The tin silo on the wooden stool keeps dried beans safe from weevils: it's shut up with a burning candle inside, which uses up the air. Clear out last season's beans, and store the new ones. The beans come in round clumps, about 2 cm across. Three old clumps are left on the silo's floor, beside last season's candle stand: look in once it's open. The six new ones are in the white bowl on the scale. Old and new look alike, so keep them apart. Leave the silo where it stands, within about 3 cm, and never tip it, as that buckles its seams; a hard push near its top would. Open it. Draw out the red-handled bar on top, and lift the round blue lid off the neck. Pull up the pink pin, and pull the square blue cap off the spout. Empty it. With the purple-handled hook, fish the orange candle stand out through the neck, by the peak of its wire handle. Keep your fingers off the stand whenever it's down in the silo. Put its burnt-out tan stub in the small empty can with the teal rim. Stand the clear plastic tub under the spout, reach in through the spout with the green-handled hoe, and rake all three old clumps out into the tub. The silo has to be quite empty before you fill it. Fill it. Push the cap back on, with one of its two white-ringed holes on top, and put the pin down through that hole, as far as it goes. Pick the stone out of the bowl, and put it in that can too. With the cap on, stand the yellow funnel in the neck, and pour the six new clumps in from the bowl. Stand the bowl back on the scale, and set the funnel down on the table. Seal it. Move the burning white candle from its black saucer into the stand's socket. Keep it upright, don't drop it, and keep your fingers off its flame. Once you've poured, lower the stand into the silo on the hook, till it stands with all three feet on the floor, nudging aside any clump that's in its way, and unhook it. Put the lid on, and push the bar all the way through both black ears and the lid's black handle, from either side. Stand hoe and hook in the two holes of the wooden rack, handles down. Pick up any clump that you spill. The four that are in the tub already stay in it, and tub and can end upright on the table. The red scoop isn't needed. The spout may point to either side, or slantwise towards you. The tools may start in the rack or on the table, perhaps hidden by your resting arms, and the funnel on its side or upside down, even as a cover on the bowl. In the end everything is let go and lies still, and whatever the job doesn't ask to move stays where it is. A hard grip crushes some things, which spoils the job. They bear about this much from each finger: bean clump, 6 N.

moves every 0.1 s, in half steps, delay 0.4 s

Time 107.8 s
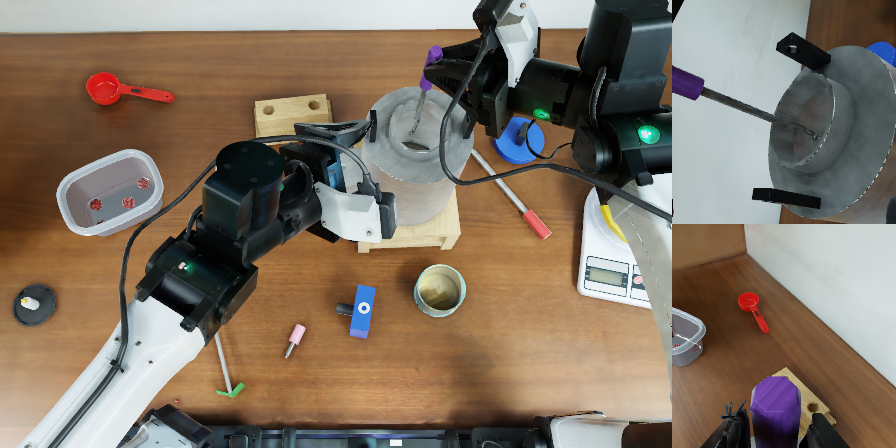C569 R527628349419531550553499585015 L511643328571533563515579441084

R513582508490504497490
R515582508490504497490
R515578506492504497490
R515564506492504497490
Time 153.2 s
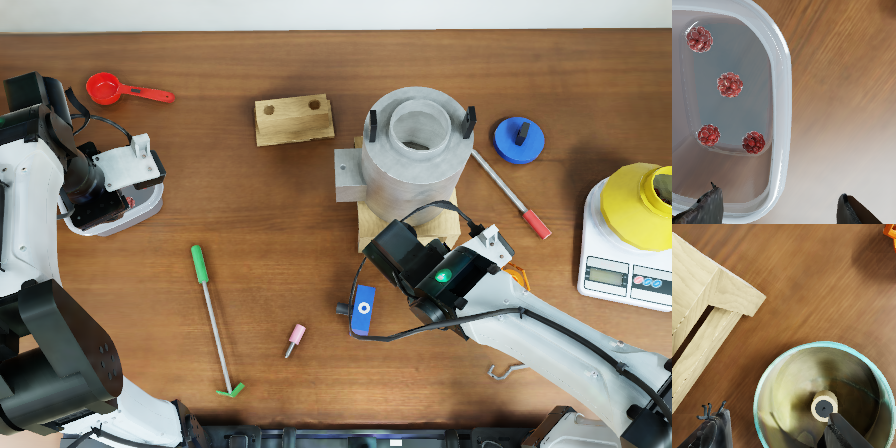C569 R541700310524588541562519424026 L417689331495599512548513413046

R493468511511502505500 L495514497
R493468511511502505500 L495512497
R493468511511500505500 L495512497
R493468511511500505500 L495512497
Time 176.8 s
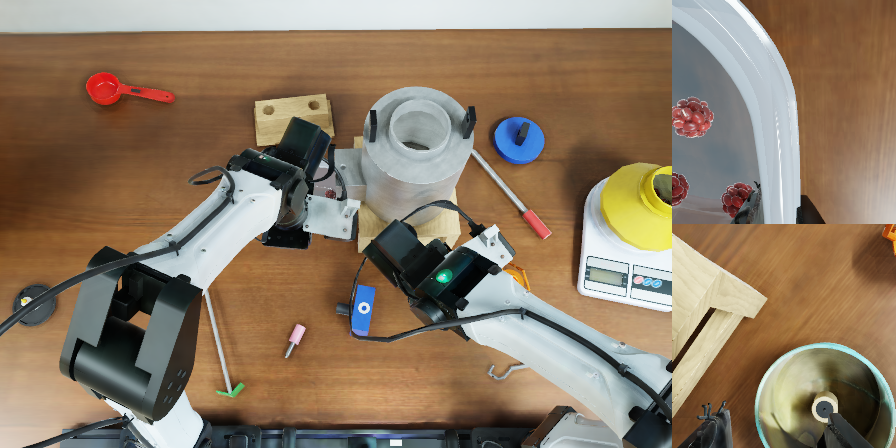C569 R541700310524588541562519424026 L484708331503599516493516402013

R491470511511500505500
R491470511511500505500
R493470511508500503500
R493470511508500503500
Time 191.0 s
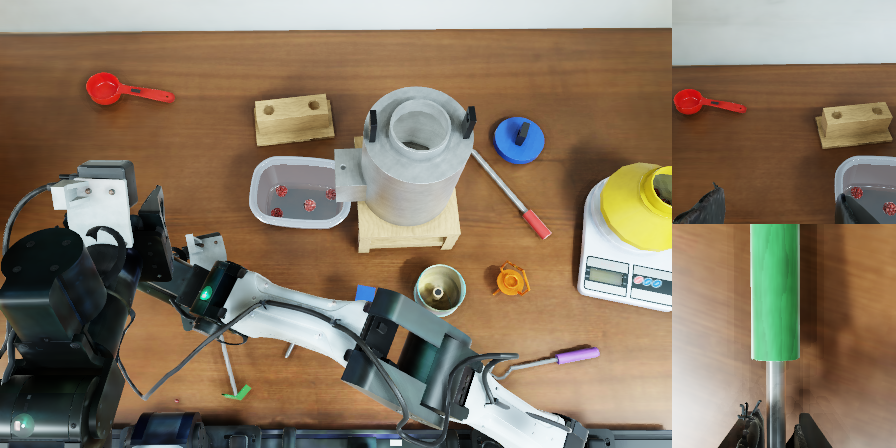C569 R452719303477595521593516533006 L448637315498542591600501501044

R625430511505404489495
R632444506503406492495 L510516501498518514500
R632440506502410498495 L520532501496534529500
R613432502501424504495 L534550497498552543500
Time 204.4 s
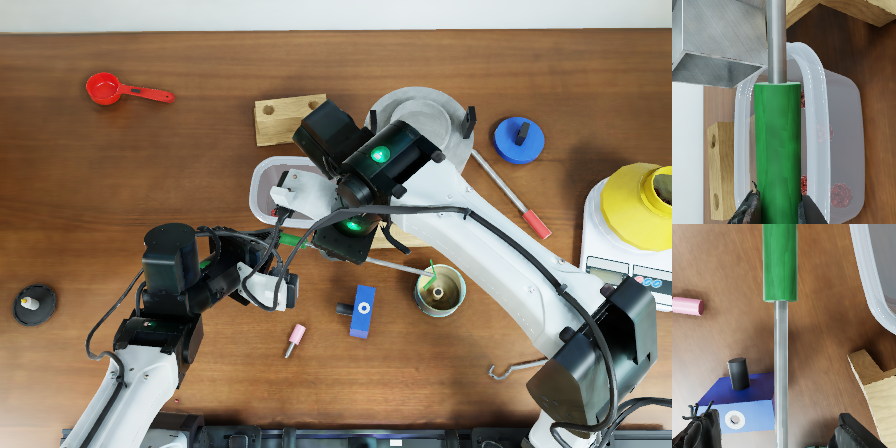C569 R499679314476597500532508594033 L479691321558549565495581442015

hold
R501470506503520506500 L465490513499496504490
R499442510506540511500 L431480526495492509490
R507410519508560517500 L397460545499488510490
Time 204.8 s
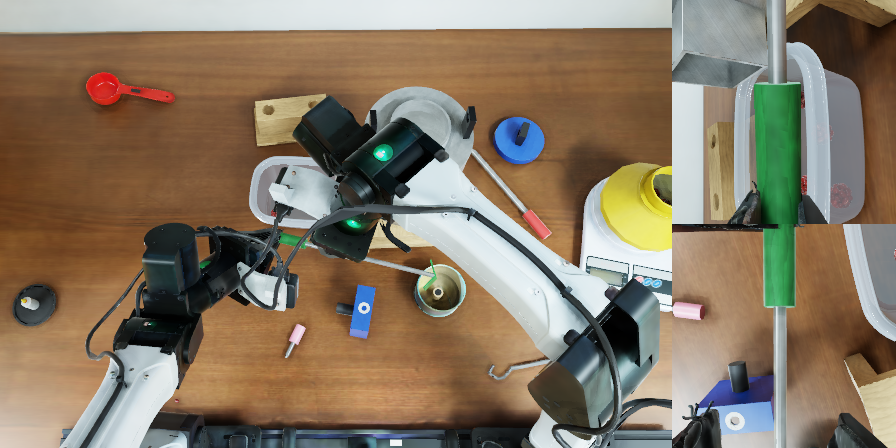C569 R498677315475597501532507595033 L479691321558549564495581442015

R514394526507572521500 L384438563508488511490
R527396537503578522500 L380444563506488511490
R539404545499580522500 L379452561504490512490
R552418555493582521540 L375462562502488512490
R561428562491582521540 L374470564502486512490
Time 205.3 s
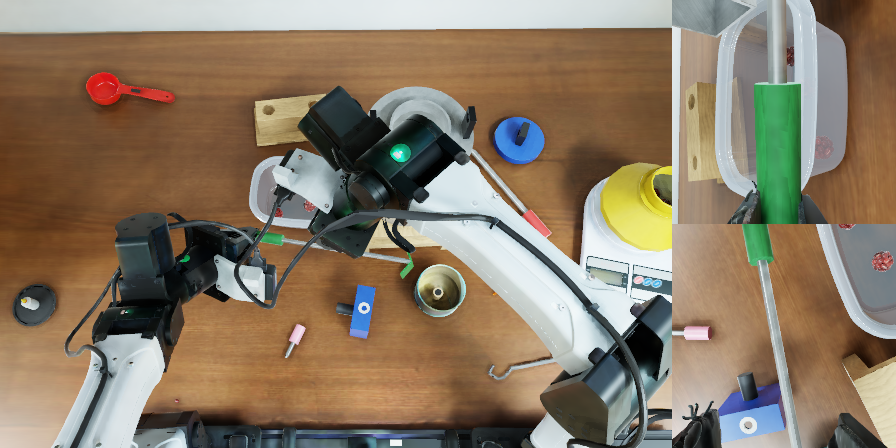C569 R498665316466594511549508587033 L465691324551557564499575434015

R573448571491582521540 L382498567498480512490
R577466574491580523522 L390522566496476513490
R574492568491570521511 L431548552494478513490
R564504566495560521500 L461558540496480513490
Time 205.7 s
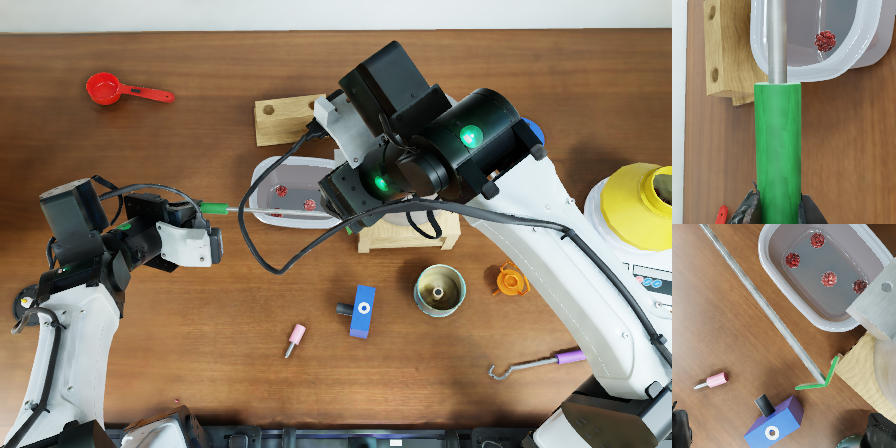C569 R506648324461589524577517562073 L445687333543562566503572431015

R540516537493540511500 L481540521495484509490
R518526512488522504500 L494532501490488501490
R502526502490512501500 L495522495492492499490
R500526502492508499500 L494514497494494501490
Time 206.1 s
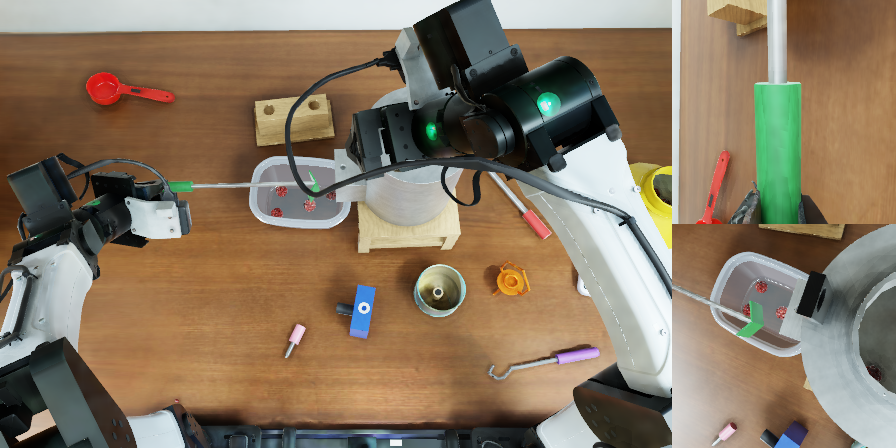C569 R518642336461584539591528530094 L433692343532564570505573432015

R500526502494506497500 L496514499496496501490
R500526502494504497500 L496512499496496501490
R500526502494504497500 L495512497496496501490
R500526502494504497500 L495512497494496501490
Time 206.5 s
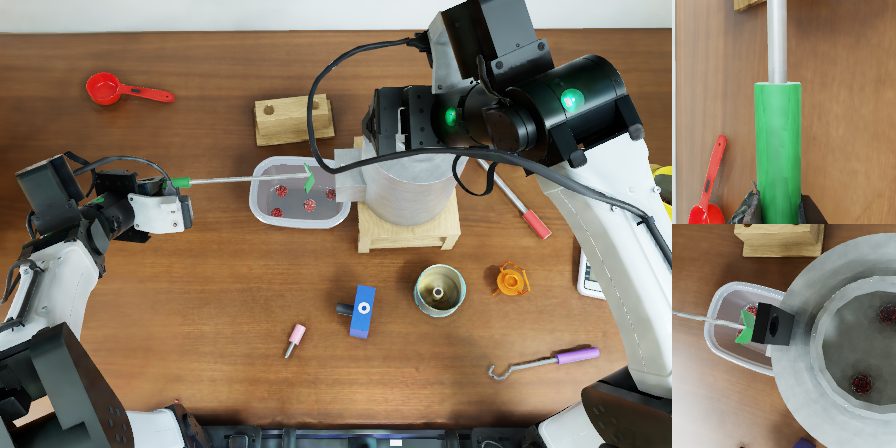C569 R520642338462583540592531522094 L433695343530565570507571430015

R500526502494504497500 L495512497496496501490
R500526502494504497500 L496512499
R500526502494504497500 L498512498
R500522502495504497500 L498512498
R501516504 L497512496494496499490
R501510504 L497512496496496499490
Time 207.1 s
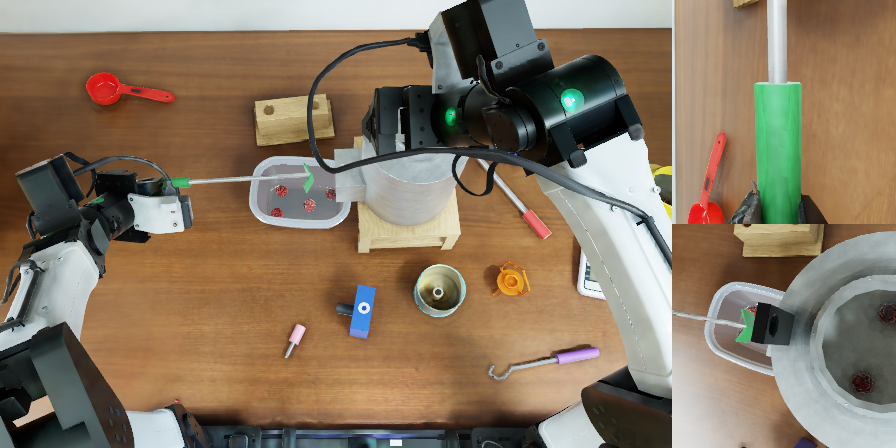C569 R520642337462583540592531522094 L433695343529565570507571430015

R498508502 L497512496
R498508502 L495512497
R498508502 L496510499
R500506502 L496510499
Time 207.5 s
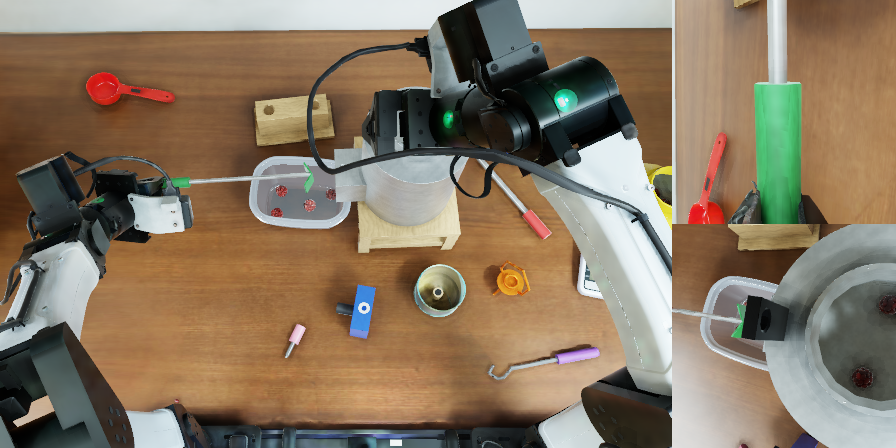C569 R521644337463584539593532520094 L433695343529565570507571430015

R500506502 L496510499
R501506504 L496510499
R500506502 L496510499
R500506502 L496510499
R500506502 L496508499
R501506504 L498506498
R500506502 L498504498
R500506502 L498504498
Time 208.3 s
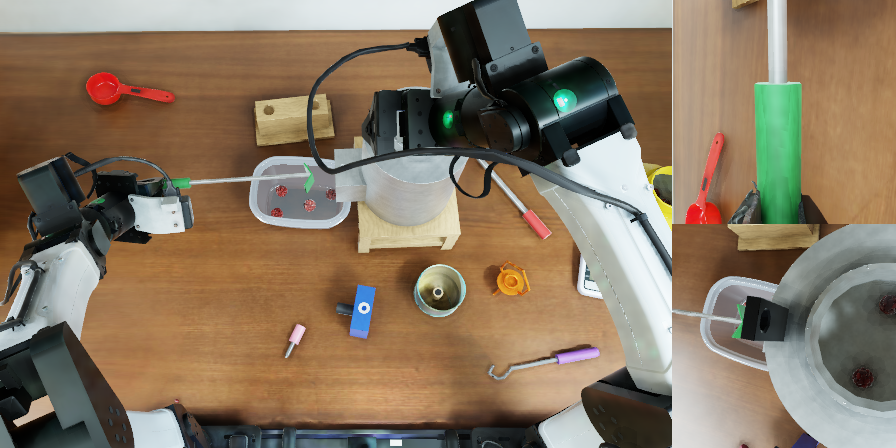C569 R521645337463584539593532520094 L433695343529566570508571430015

R500504502
R500502502
R501502504 L500504498
L506504499
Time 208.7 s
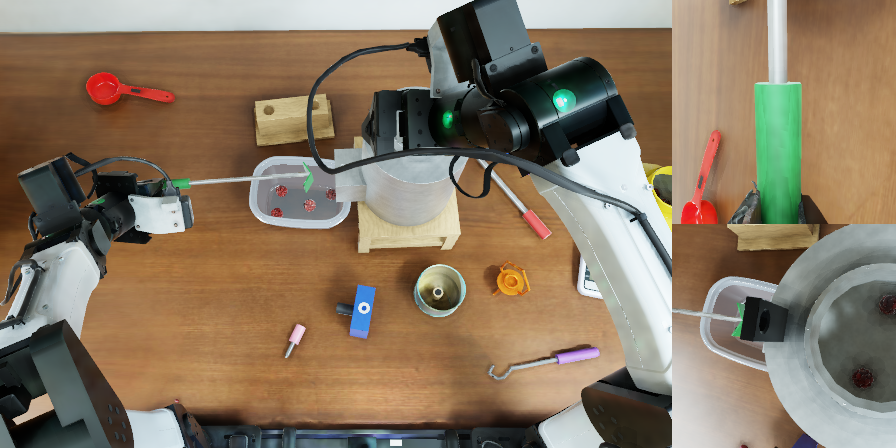C569 R521645337463584539593532520094 L432696343529566569508570429014

L510504501498500502490
L516502502
L519500503500502502490
L517498504
L516496502
L512496502
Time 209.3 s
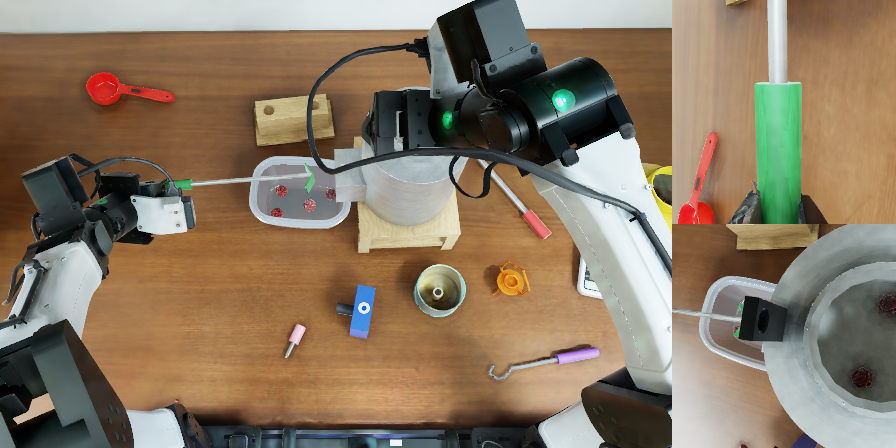C569 R521645337463585539593532520094 L433696343529567569508570429014

L514494500
L514492502
L518490501
L516488502
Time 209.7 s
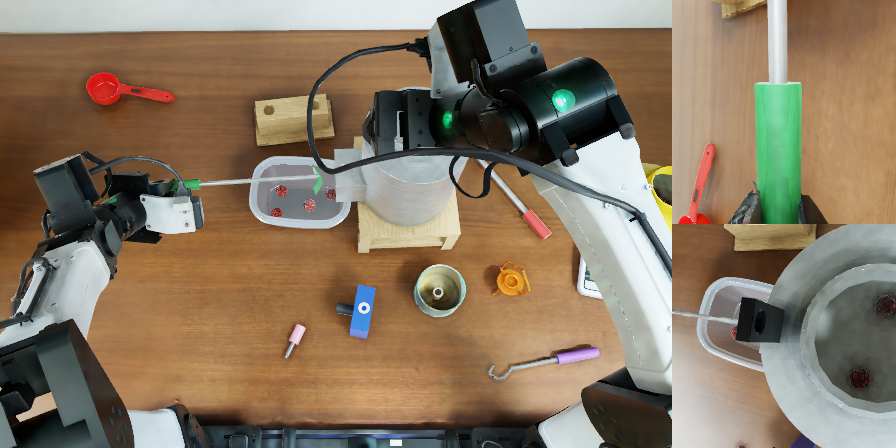C569 R521645338464585539593531519094 L437697343529567568507569428014

L516486502
L516484502
L512480502
L513480504
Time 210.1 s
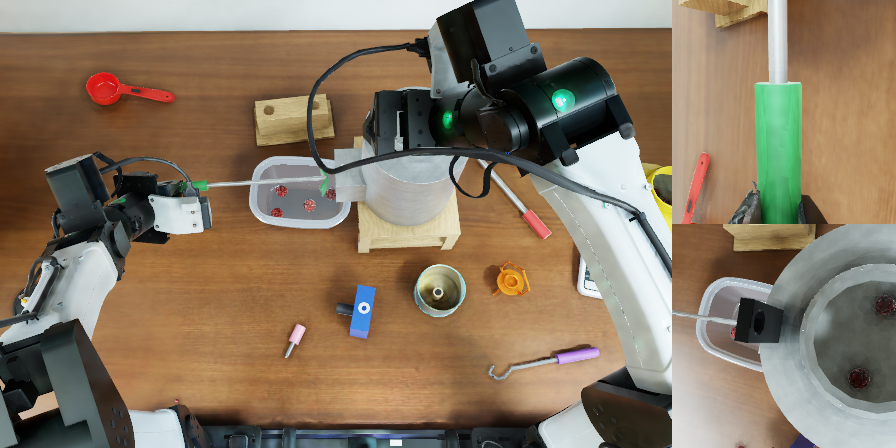C569 R521645338464585539593531519094 L439698344530568567507569428014

L513480504
L516482502
L516480502
L517480504504500501490
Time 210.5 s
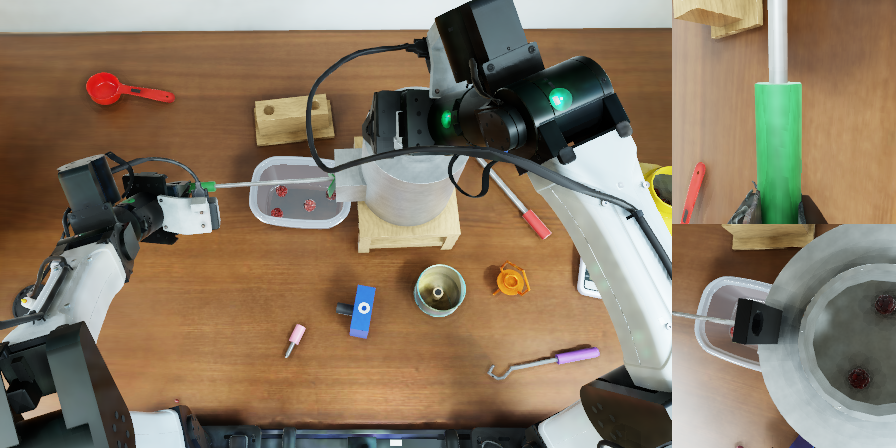C569 R521645338464585539593531519094 L442699344529568567507568427014

L517480504
L513480504
L513480504506498501490
L513480504506498499490
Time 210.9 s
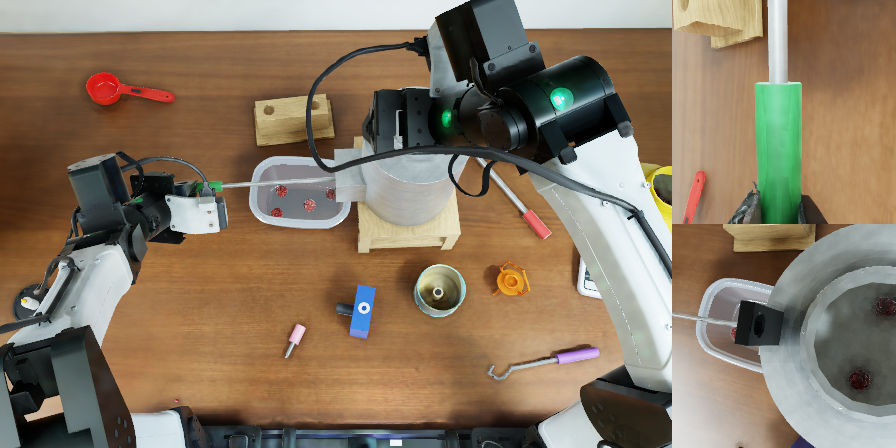C569 R521645338464585539593531519094 L445699344530568567507568427014

L514482502
L516482502
L516480502506498501490
L517480504506498501490
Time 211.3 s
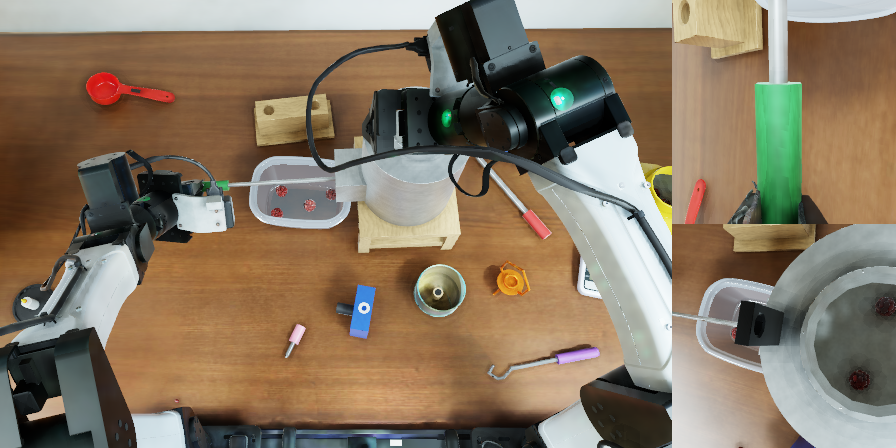C569 R521645338464585539593531519094 L447699344530568567507568427014

L513480504506498501490
L512482502506498499490
L514482502506498497490
L516482502506500497490
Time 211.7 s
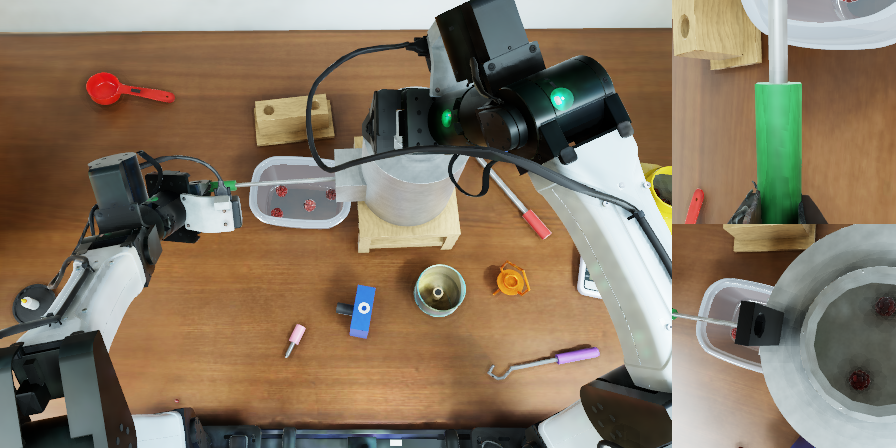C569 R521645338464585539593531519094 L450699344531568567507568427014

L517480504506500497490
L517480504506498497490
L519480503506498497490
L518482501505498495490
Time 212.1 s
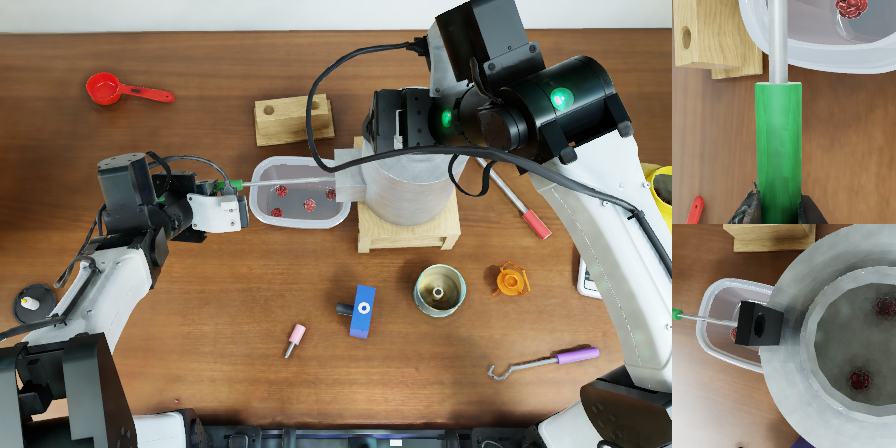C569 R521645338464585539593531519094 L453699344531568567508568427014

L514482502506498497490
L512482498506496497490
L513480494506494499490
L513480492506492499490
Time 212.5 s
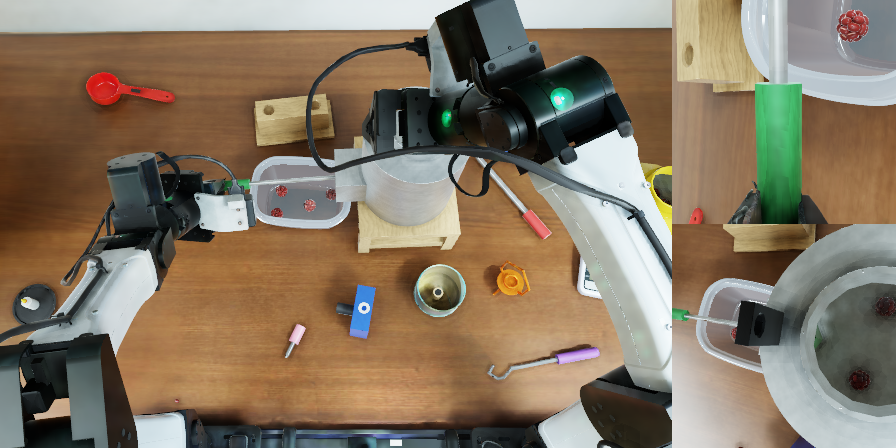C569 R521645338464585539593531519094 L456699344533567567510568427014

L511480492506490499490
L509482493504488499490
L509482493504488499490
L507480493506488499490
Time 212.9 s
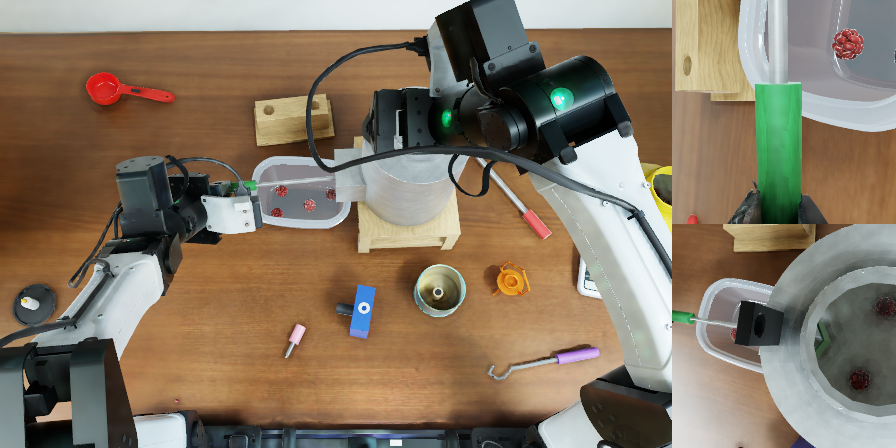C569 R521645338464585539593531519094 L459699343533566568512568428014

L503480495506490501490
L506482497506490501490
L508482497506490501490
L510484497506490499490
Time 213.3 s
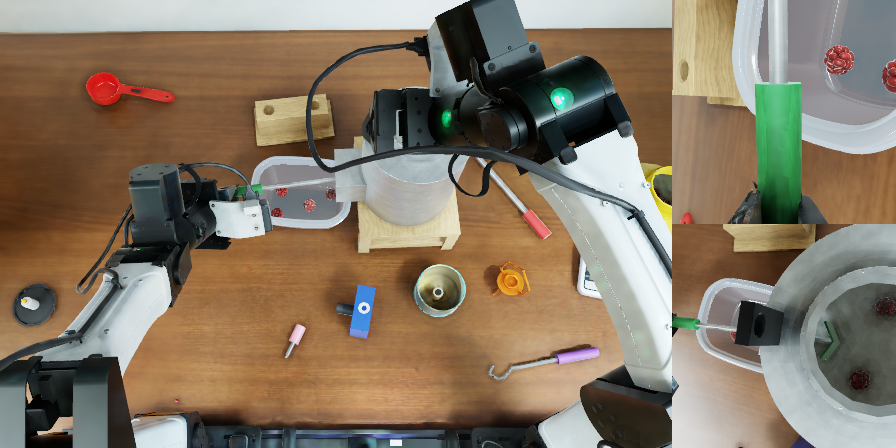C569 R521645338464585539593531519094 L461699341530566569515568428014

L510482497506490499490
L510482497506490499490
L510482497506488499490
L510482497506488499490
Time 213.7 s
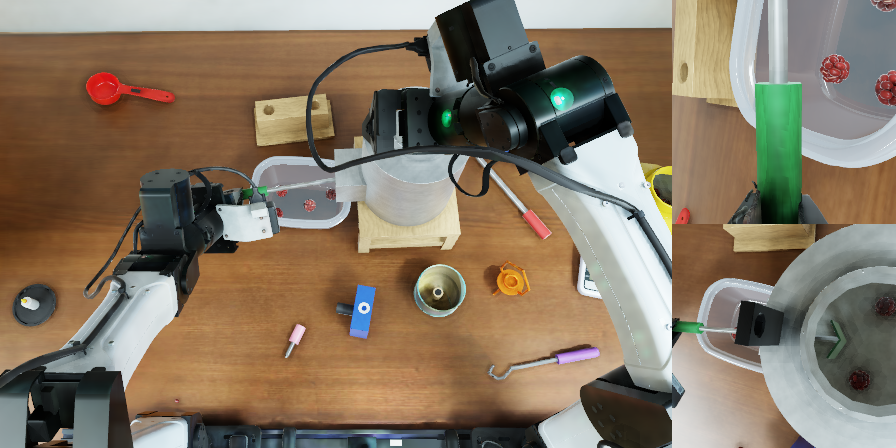C569 R521645338464585539593531519094 L463699340528566570518568429014

L508482497506490499490
L506480499506490499490
L508480501506490499490
L510480503506490499490
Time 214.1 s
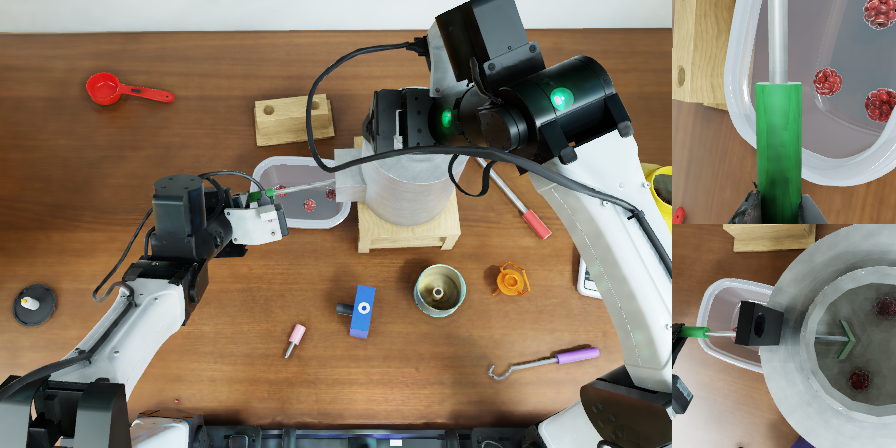C569 R521645338464585539593531519094 L466699338526566571521568430014

L512482502506490499490
L510482503506490499490
L510482503506490499490
L510482503508490499490
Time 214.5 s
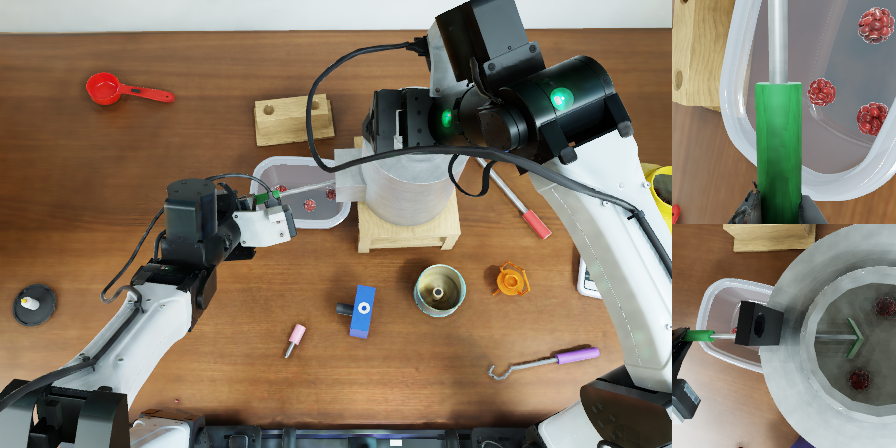C569 R521645338464585539593531519094 L468699338525566571523568430014

L508482503508492499490
L506484503506492499490
L508484503506492499490
L511482505506492497490
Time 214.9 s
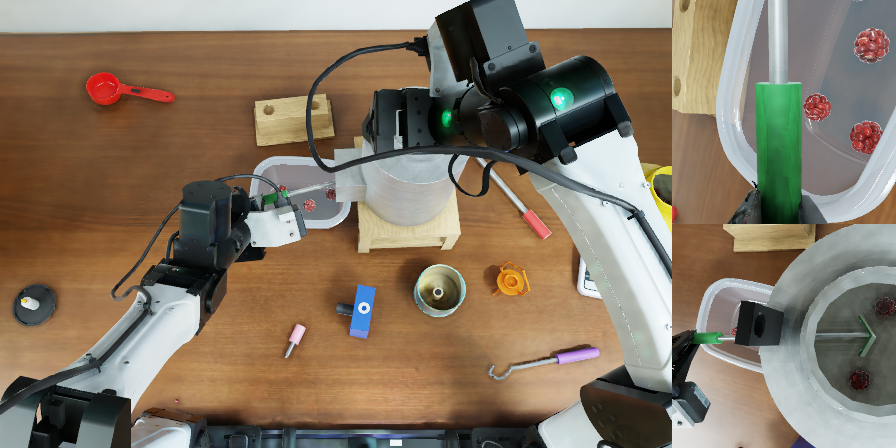C569 R521645338464585539593531519094 L471699337523565572525568431014

L513484504506492497490
L511486507506492497490
L513486506506492497490
L511490507504492497490
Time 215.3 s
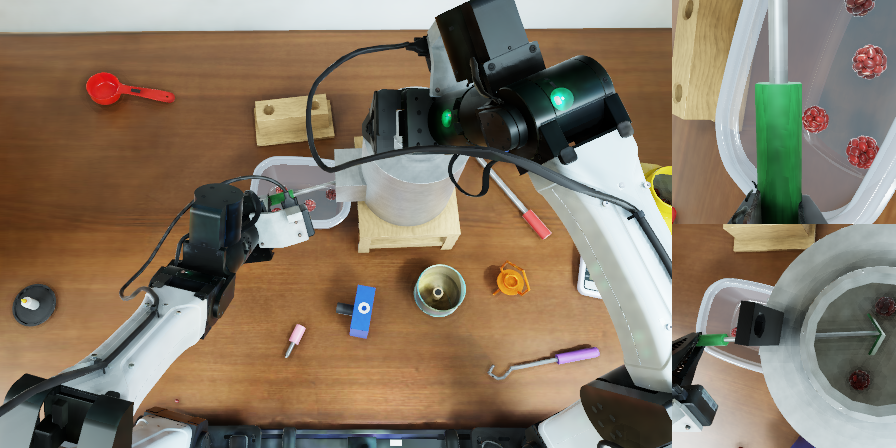C569 R521645338464585539593531519094 L473698337522564573527568432014

L511492507504492499490
L509492509504492499490
L511490509504494499490
L512488510504494499490
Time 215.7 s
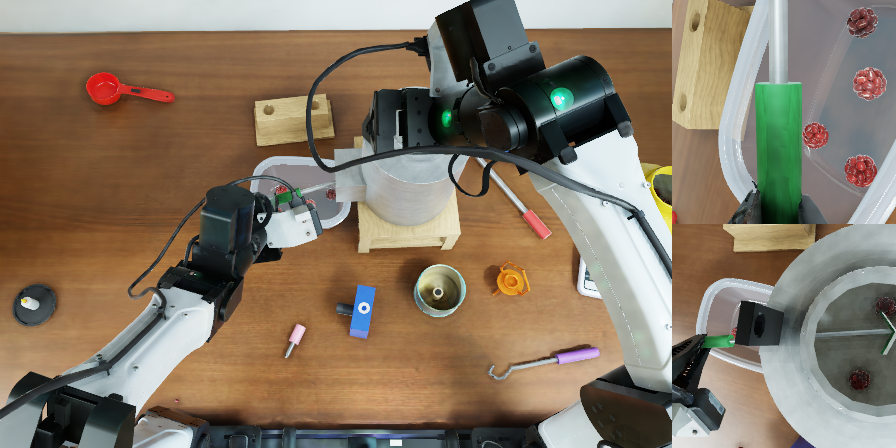C569 R521645338464585539593531519094 L476698337522563574530568433014

L514486512506494499490
L514482516506494499490
L514480516506492499490
L517478518506492499490
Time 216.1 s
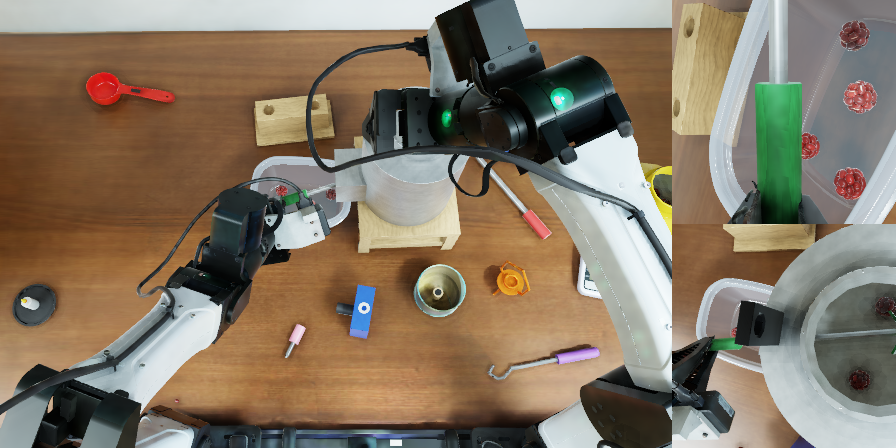C569 R521645338464585539593531519094 L479699336521564574531568433014

L515474522508492499490
L510470525510494499490
L505468523510494499490
L503468522510496501490
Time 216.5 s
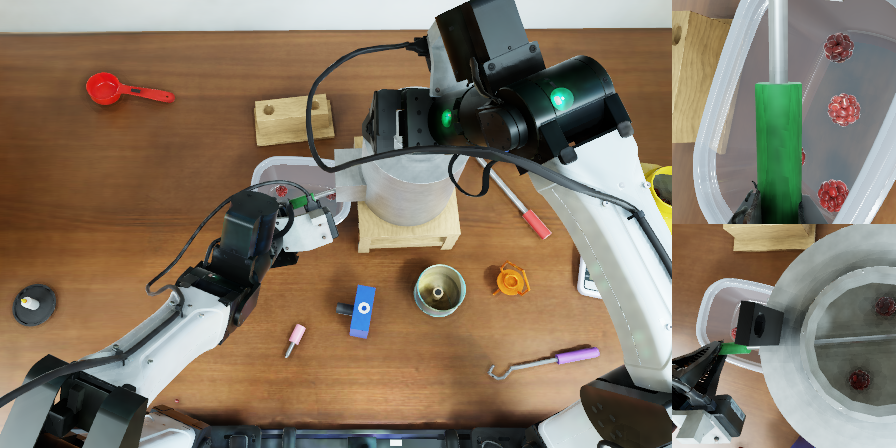C569 R521645338464585539593531519094 L481700335521565573531567432014

L505468522510496499490
L503468522508498499490
L503468522508498499490
L505468522510498499490
